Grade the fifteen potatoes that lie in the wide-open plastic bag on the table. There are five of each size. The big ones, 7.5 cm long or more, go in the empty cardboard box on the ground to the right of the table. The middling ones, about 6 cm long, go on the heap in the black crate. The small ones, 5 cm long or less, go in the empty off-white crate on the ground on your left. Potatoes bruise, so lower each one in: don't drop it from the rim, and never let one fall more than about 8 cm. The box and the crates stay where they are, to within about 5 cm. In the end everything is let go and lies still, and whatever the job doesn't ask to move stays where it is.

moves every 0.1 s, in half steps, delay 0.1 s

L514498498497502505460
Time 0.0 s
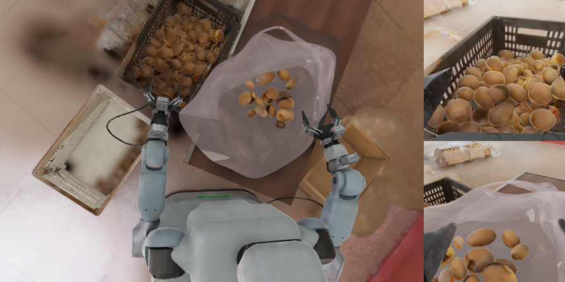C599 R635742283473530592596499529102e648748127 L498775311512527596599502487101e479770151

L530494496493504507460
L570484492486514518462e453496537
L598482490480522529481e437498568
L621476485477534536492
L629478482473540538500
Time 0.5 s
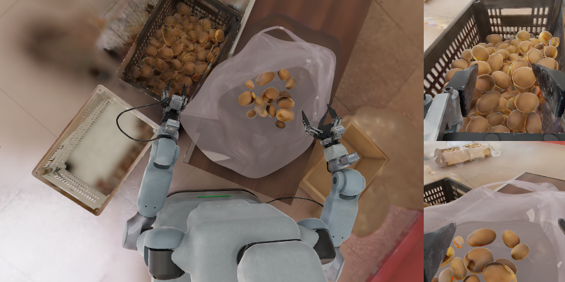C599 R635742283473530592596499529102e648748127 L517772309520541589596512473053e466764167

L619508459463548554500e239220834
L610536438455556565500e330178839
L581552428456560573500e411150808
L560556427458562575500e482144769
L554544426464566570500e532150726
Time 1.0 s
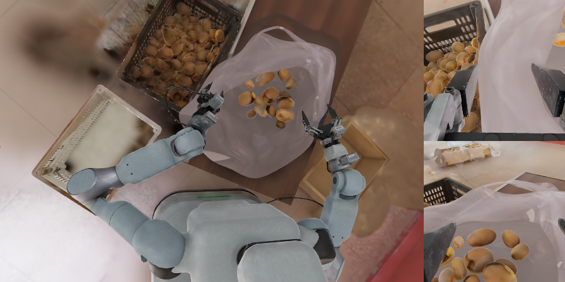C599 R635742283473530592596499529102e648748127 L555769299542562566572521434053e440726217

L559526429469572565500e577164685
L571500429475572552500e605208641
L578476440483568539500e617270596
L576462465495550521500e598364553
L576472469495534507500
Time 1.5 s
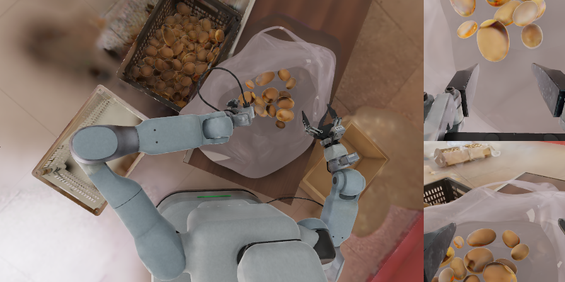C599 R635742283473530592596499529102e648748127 L578769280546585527518521404053e455678248

L555484476494520503500
L536486487498510500500e542454510
L516490498e525460503
L500498502
L496504503
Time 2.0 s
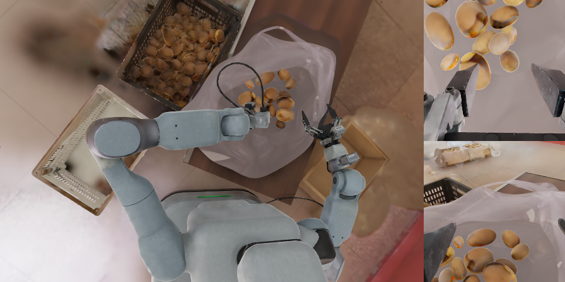C599 R635742283473530592596499529102e648748127 L586766276548586520508518402053e466668251

hold
hold
L504516499
L506530499
L510570499495502509500e555500520
L514600500494500515500e583504529
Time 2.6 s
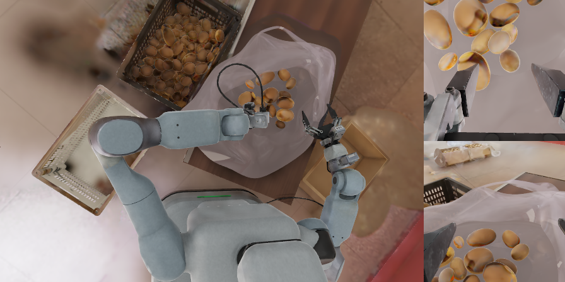C599 R635742283473530592596499529102e648748127 L588773276546587518507517402053e471671253

L513608508496500515500
L514606510495500511500
L516588510497498507500
L520570509e548532513
L513546508e535516507
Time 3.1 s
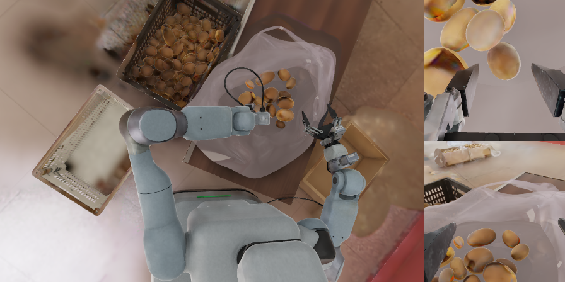C599 R635742283473530592596499529102e648748127 L593796277540590516506515401053e486677259

L505530507
L503514504500500500468
L502506500500500500468
L500504498498500500460
L500502498498500500462
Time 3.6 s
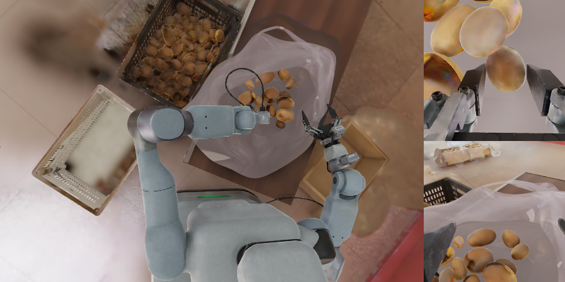C599 R635742283473530592596499529102e648748127 L594799278539591516506515401038e490678259

L500490498500500500462
L500480498500500500462
L498448500e493456493
L496422503e486438488
L495428505
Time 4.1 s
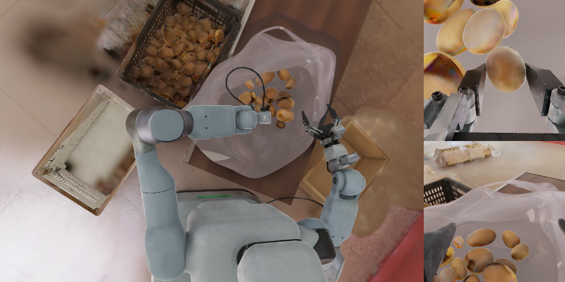C599 R635742283473530592596499529102e648748127 L593791278539591516506515401038e489673259

L496446499
L497474496
L500488498e503484495
Le504490497
hold
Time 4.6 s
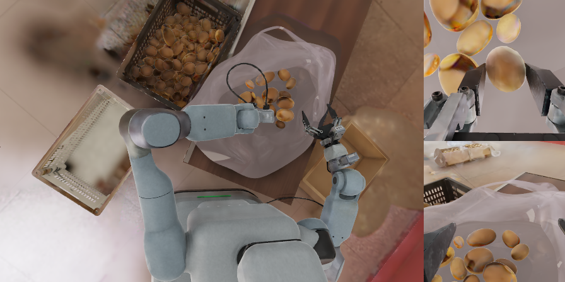C599 R635742283473530592596499529102e648748127 L592784278539591516506515401038e487667257

hold
hold
hold
hold
hold
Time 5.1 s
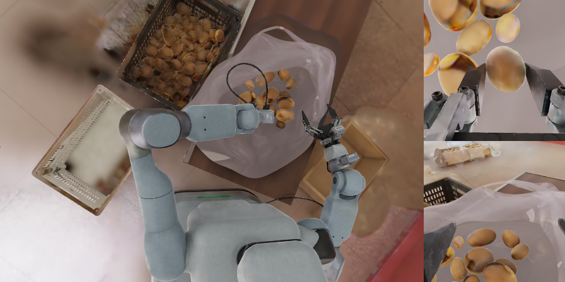C599 R635742283473530592596499529102e648748127 L592784278539591516506515401038e486666257

hold
hold
R500502502500500500486 L486494498
R498506502498500498486 L471490496
R499510506496500499490e538468497 L436480493
R499512506496498499500e548456495 L411472484e430450466
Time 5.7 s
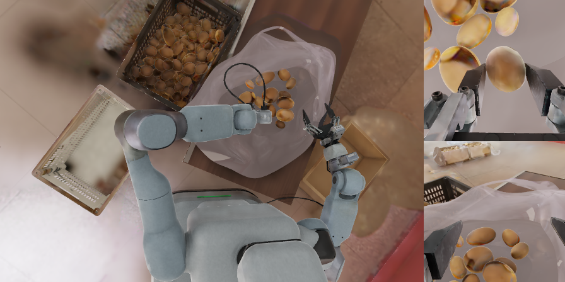C599 R635742284473530592596500528089e651747128 L586782277539591516505515401038e480662253

R497526507493498495500 L386472480e414440452
R499528510491498495500 L371472476
R496530515489498493500e557458520 L363478475
R497532519487498492500e570446526 L367482475
R492546515482494490500 L365488473
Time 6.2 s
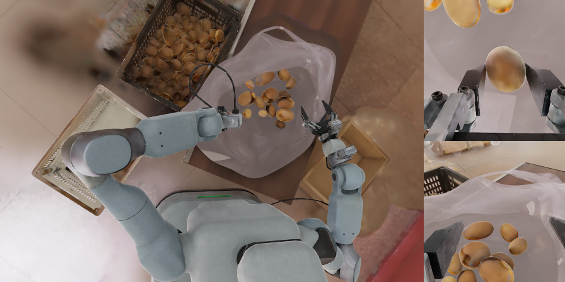C599 R634749287473539588595497530089e663737132 L554775272539591516505516401039e455653238

R494548517480494489500 L365490473
R497544519480494489500e569444557 L365494475
R495540519480494489500e576428562 L365496477
R498546512476494485500 L365500477
R497542510476494487500 L365502477
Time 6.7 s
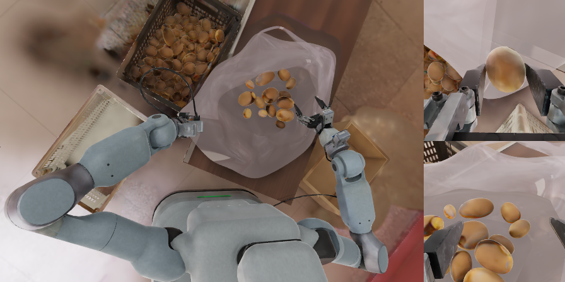C599 R633761290474558577593494536089e679723146 L518774266539591516504515401039e431653211

R498532512480492489500e554418569 L368510479e420560368
R499534508480492489500 L366514483e428580365
R501536504478494487500 L373530486
R500532502478494489500e533400576 L375544488
R502526500480492489500 L383568486e492514461
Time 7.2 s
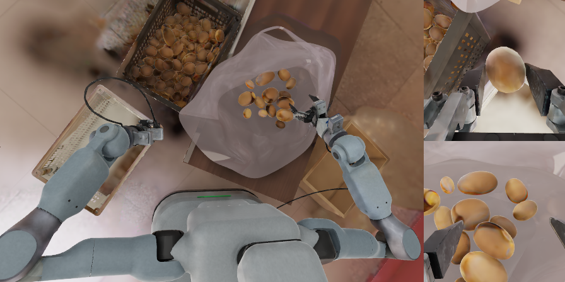C599 R631768292476574563590493543089e690703163 L485780260539591515504515401039e416665185

R506528497480492489500 L389584488
R504522497482494490500 L401604486
R504518497483494492500 L406620479497498505490
R503518495483494492500 L433628483e479594505
R503516495485494492500 L443628494e490584528
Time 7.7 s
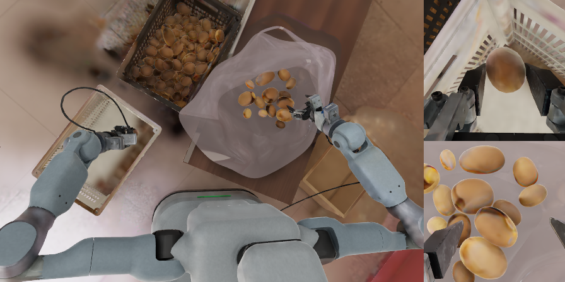C599 R631774291478585548586494550089e692684179 L463806257539591516504516401039e416671189

R503516493483492492500 L455634494
R503518490481492493500e479416564 L460640492
R505516493483494492500e475420562 L470644486
R507512493485494492500 L471644484
R505512493487494494500 L480630487e535592572
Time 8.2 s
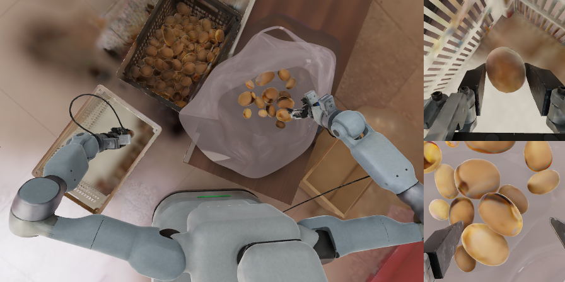C599 R631777289480592533583497556089e687666194 L456839257540590517505516401039e420687209

R503512493489496495500e470444547 L482616488e531594546
R501510496492498497500e466438543 L489586495
R508508497493498495500 L492564499
R506508497495498497500 L492546501
R502506498e473462526 L494536501
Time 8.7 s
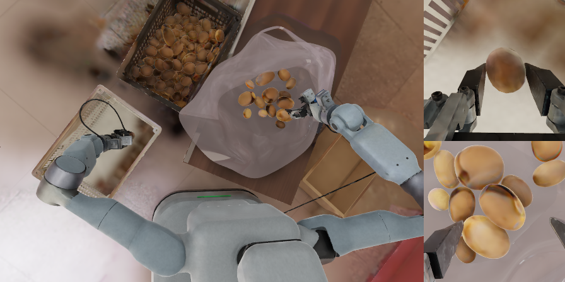C599 R631780288482595526581499559089e681656202 L454860255539591516505515401039e427703220

Re477464521 L496520503
R508500497 L498506502
hold
hold
hold
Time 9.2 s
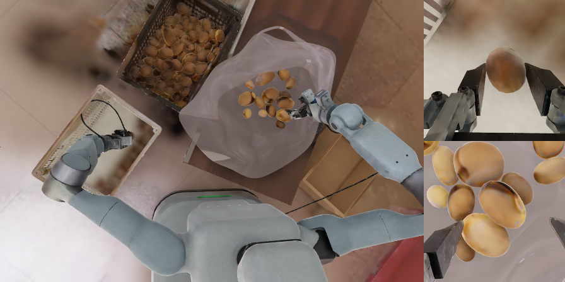C599 R632780287483595526581499559089e679653204 L454862255539591516505515401039e429707221

hold
hold
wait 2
R498514502504500499500 L498500500500498500515
R494526503508500497500 L498500500500498500515
R492552503516502496500e492508527 L500492500500500500513
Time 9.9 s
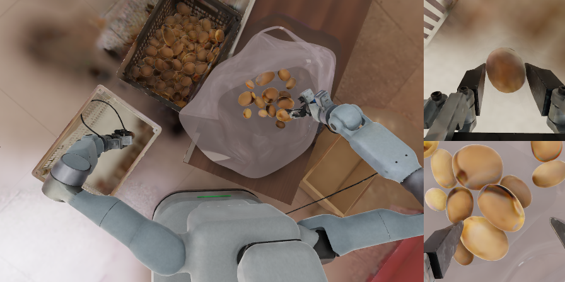C599 R631782288484594529581496559089e678654206 L454862255539591516506515401048e428705221

R487568508525502494500e495524535 L500482500500500500505
R492574499512502496500 L500458500
R486568500 L502442498
R496542517 L504416499
R499526510 L508396499e452428418
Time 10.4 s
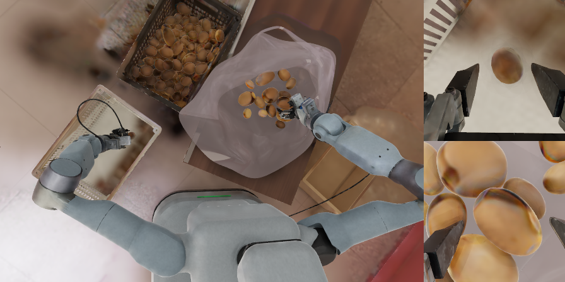C599 R628796292485591539581488557089e677658214 L453851255538591516506515401053e423697212

R501512506500500498464 L508380503e448432388
R501504504500500498464 L514372510
R502502502500500500460 L519368518
R497504494498500502460 L520370511
R497492494498500502460 L531370516
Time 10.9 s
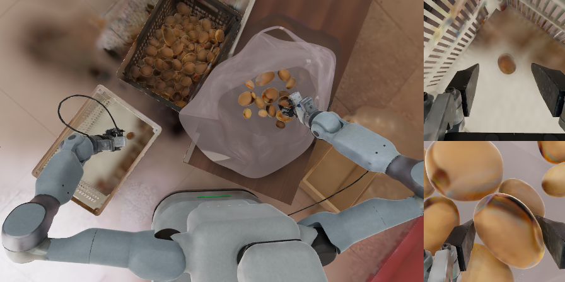C599 R629797293487591540581487557062e676659215 L452820253537592514505513401053e414687185

R497480494498500500460 L540368525506500497500
R499452496 L549376531506502497500
R500426498e517472447 L553388529506502497500e503512465
R500430498e513474450 L541422518e502498488
R500446498 L529454506
